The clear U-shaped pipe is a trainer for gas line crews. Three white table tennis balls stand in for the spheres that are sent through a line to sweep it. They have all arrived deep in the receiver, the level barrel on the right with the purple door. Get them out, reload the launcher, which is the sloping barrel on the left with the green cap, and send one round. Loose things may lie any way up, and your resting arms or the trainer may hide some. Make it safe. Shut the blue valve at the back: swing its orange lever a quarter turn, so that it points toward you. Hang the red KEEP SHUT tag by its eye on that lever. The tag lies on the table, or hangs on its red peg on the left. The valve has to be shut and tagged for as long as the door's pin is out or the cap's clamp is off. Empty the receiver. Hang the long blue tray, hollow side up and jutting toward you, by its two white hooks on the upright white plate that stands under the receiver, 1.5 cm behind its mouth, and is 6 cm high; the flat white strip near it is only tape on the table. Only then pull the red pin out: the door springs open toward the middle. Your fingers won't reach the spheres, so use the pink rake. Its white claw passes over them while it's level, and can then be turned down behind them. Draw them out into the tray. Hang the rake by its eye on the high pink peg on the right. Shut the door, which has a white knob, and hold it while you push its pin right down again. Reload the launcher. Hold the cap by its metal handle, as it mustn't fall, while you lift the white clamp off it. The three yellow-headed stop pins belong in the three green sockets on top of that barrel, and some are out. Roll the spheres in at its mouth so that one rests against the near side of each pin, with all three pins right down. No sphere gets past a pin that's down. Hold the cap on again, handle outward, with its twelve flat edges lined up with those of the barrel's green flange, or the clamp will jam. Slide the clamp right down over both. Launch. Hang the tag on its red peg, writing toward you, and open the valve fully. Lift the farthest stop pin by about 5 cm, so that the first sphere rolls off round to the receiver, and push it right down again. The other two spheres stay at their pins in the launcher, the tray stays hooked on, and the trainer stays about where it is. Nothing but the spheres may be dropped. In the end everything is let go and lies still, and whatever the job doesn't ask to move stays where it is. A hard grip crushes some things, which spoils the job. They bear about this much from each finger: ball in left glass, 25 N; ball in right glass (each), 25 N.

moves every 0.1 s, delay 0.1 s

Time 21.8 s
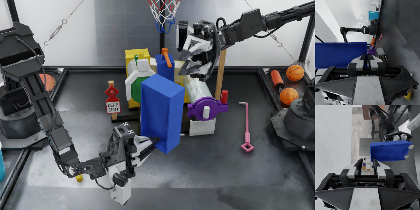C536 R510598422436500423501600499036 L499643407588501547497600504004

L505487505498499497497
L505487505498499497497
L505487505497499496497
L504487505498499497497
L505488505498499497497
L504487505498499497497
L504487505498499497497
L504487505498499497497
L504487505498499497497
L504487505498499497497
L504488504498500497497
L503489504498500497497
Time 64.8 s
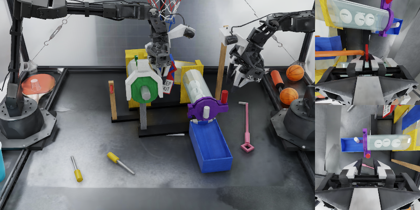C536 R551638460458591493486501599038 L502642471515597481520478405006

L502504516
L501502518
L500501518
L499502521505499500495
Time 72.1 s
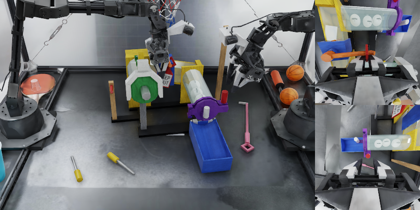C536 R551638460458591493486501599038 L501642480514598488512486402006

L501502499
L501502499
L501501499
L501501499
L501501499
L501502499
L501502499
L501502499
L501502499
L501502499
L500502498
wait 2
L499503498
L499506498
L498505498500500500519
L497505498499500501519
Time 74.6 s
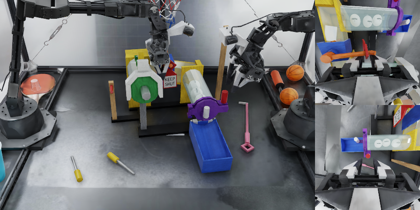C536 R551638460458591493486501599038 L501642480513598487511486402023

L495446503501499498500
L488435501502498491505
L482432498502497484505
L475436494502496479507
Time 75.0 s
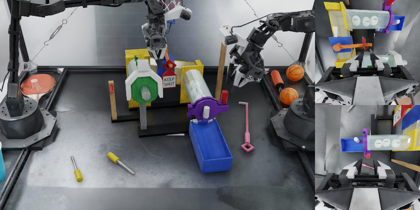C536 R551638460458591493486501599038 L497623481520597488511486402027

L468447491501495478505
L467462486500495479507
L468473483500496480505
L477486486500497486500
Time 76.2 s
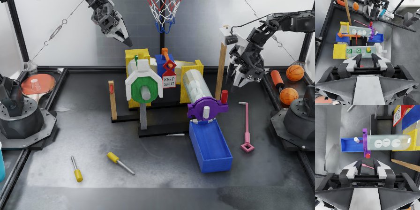C536 R551638460458591493486501599038 L479607468564576494513481403036

L505512492
L505512492499501500500
L505513492499500499500
L504512493
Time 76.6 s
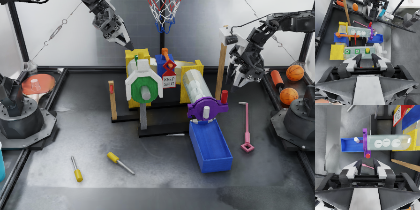C536 R551638460458591493486501599038 L480609467566575494513481403036

L503509494
L501507495
L501507496
L501506496
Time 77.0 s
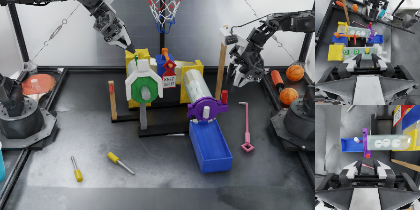C536 R551638460458591493486501599038 L481610466566574494513480403036

L501505496
L501505496
L501505496
L501505496
L501505496
L501505496
L501505496
L501505497
L501504498
L501504499
L501503499
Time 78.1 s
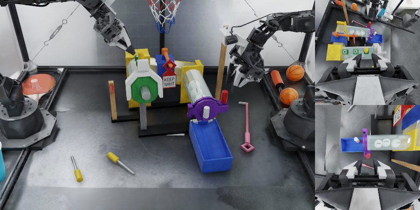C536 R551638460458591493486501599038 L481611465566575493513480403036

hold
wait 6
R496506499500501501500 L506507500
R492511499 L510513501500500501500
R491514497 L511515500
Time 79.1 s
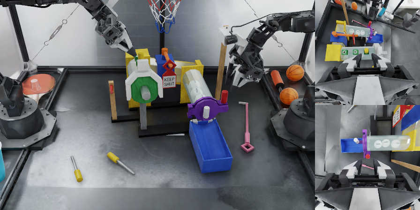C536 R550638460457590494486500599038 L482613465566575493513480403036

R494513497501501500500 L509512500
R496512497 L508509499
R497512498 L507508498
R497512499 L506506498
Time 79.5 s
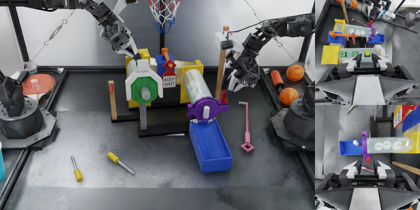C536 R547642460456590495487499599038 L485617466565576493514480403036

R498511498 L505506498
R499509498 L504506499
R500507498 L502504499
R501505499
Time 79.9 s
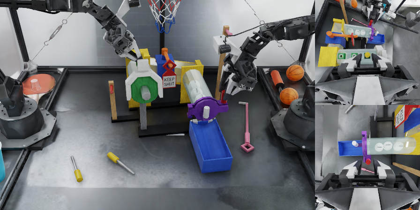C536 R546644459456590495487499599038 L487619465565576493514480403036

R502504500499499498500 L500497498501501499482
R503505500 L499495498501501499482
R503504501 L498495498501501499472
R502503501 L499495499500501499480
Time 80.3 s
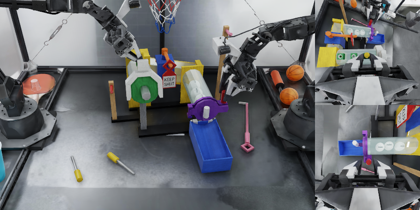C536 R546645459457590494486500599038 L487620465565576493513480403018

R502503501 L499495499500500499484
R502503501 L499495500500500499484
R502503501 L499495500500500499484
R502503501 L499495500
R502503501 L499495500
R502503501 L499495500
R502503500 L499495500
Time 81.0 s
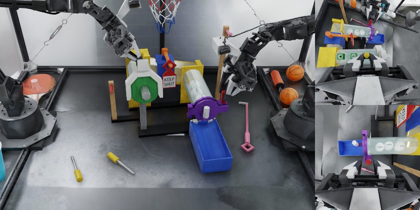C536 R546645459457590494486500599038 L487620465565576493513480403017

R502503500 L499495500
R502503500 L499495500
R502503500 L499495500
R502503500 L499496500
R502503500 L499496500
R502503500 L499496500
R502503500 L499496500
L499497500
L499497500
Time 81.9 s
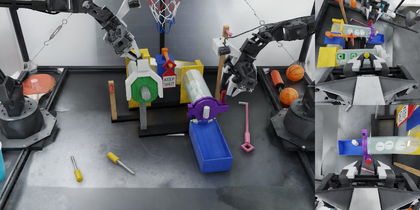C536 R547645459457590494486501599038 L487619465565576493513480403017

L499496500
hold
L500498500
L500498500
L500498500
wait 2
L500498500
L500498500
L500498500
L499489502
L499479504
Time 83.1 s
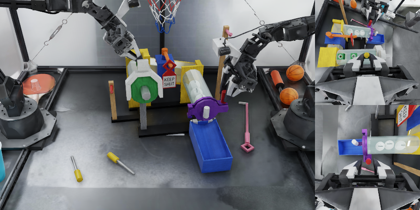C536 R547646459457590494486501599038 L487618465565576493513480403017

L498468506
L499462508
L499461508
L500461509
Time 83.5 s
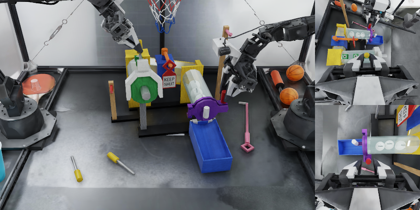C536 R547646459457590494486500599038 L486608466565576493512481403017

L501462512
L501463515
L500481529
L499498539
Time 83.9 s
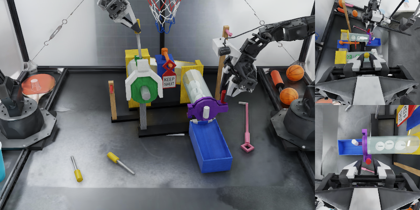C536 R547646459457590494486500599038 L485595469566575492511480403017

L500506539
L500508537
L500508533
L500508531
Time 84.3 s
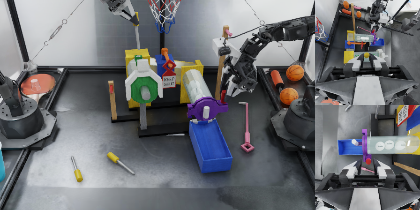C536 R547646459457590494486500599038 L483595481565575493512481403017

L501507527
L502505519
R500499500 L502507515
R500499501 L502509514
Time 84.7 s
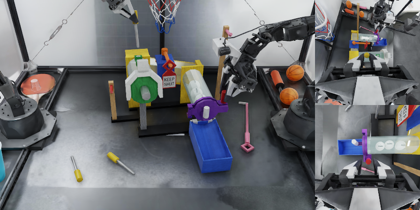C536 R547646459457590494486500599038 L482597488565575493512481403017

L502510513
R500500501 L502512513
R500500501 L502514512
L502515512
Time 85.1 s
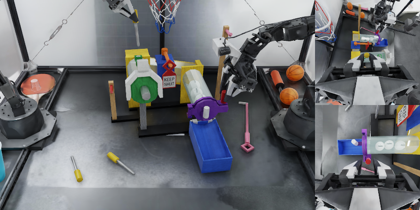C536 R547646459457590494486500599038 L482597491566575493511481402017

R499499501 L501515511
L502514509
R500500501500500500462 L502511507
R500500500500500500462 L502510506
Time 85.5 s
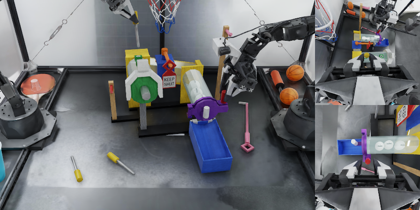C536 R547646460457590494486500599024 L482599493566575493512481402017

R499499500500500500476 L502510505
R499499500500500500483 L502510505
R500500500500500500483 L502509505
R500500500500500500483 L502509505
L502509505
L502509505
L502509505
L502509505
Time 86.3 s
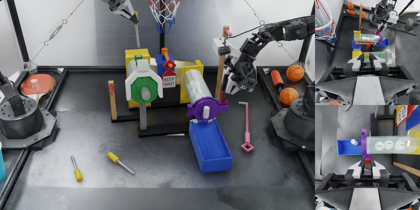C536 R547646460457590494486500599018 L483599493566575493512481403017

L501508504
L500504503
L500502501
hold
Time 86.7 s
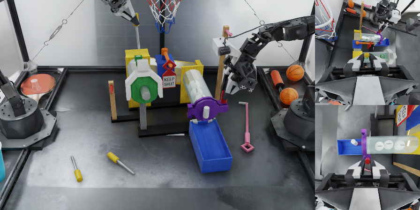C536 R547646460457590494486500599018 L483601494565575493512480403017

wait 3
R499489500500500501490
R497477501500501502490
R497473501
R498476501
R499487500
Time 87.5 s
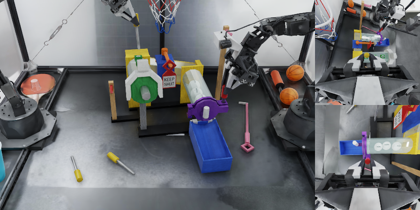C536 R547639460457590494486500599018 L483601494565575493513480403017

R500497499500500500490
R500501499
R500501499
R499501499
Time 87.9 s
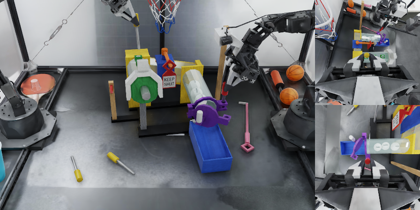C536 R547638460456590494487500599018 L483601494565575493513480403017

hold
hold
hold
hold
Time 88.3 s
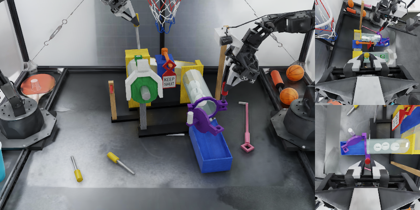C536 R547638460456590494487500599018 L483601494565575493513480403017

hold
hold
hold
hold
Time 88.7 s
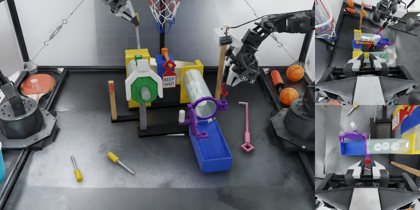C536 R547638460456590494487500599018 L483601494565575493513480403017

hold
hold
hold
hold
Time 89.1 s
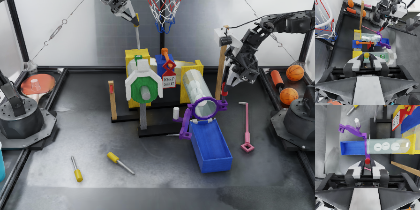C536 R547638460457590494487500599018 L483601494565575493513480403017

hold
hold
hold
hold
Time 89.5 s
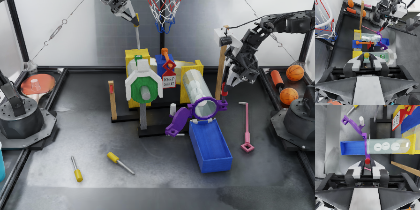C536 R547638460457590494487500599018 L483601494565575493513480403017

hold
hold
hold
hold
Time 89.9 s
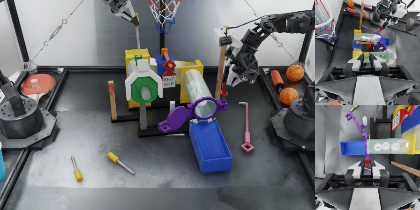C536 R547638460457590494487500599018 L483601494565575493513480403017

L500503498501501499490
L500507495
L499510495
L499511494
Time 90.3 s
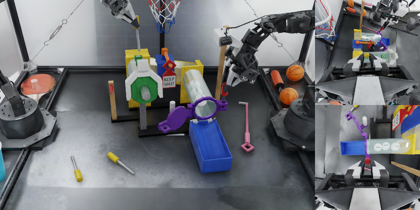C536 R547638460457590494487500599018 L483604494565575493513480403017

L499514492
L499518491
L500524490
L502527490
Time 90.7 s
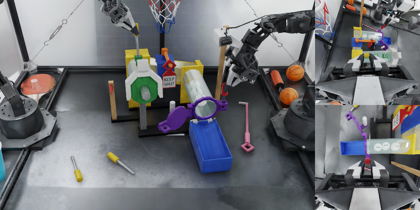C536 R547638460457590494487500599018 L483611492565575493513480403017

L501519491
R500506500500500499490 L501515492
R500511500 L501514493
R500513500 L500513493
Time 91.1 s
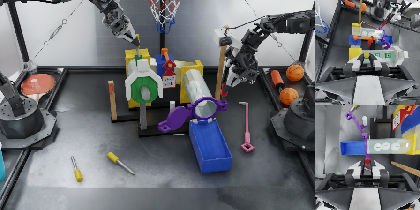C536 R547640460457590494487500599018 L483619491565575493513480403017

R500510500 L500509494
R500509500 L500508495
R500509500 L500507495
R500509500 L500507495
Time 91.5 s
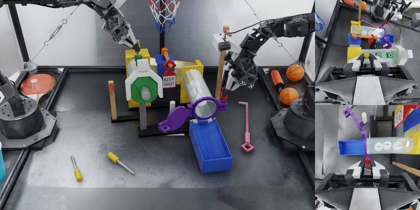C536 R547643460457590494487500599018 L483622490566575493513480403017

R500509499 L501507495500501500490
R500508500 L501507495
R500504500 L500504497
R500501500 L499502498499500501490
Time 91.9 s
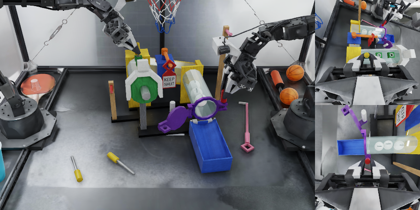C536 R547645460457590495487500599018 L483624490566575493513480403017

L499502498
L499502498
L500501498
L499502498
L499501498
L499501498
